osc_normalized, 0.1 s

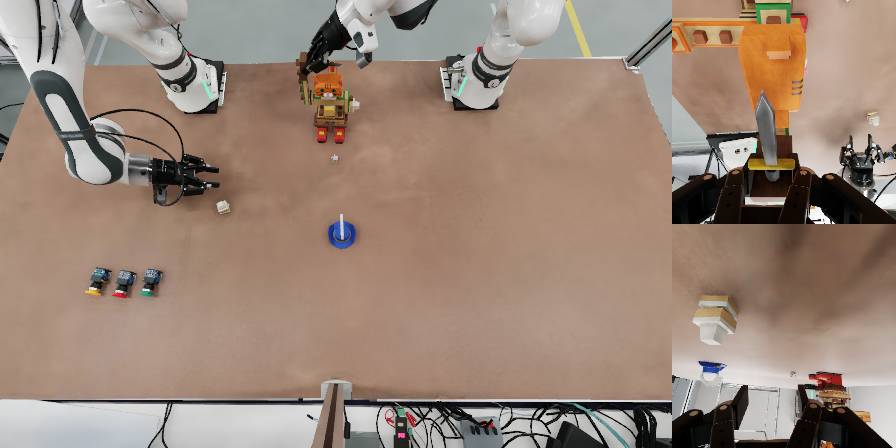R 372 -369 88, -14 86 -49, -97 -21 -10, 54. L 122 -72 277, 0 -67 -74, 100 -4 3, 39. Camera 826 28 928, -33 -2 -94, 0 100 -2

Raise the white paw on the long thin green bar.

[0.046, -0.025, -0.007, -0.021, -0.007, 0.011, -0.19, 0.000, 0.000, 0.000, 0.000, 0.000, 0.000, 0.99]
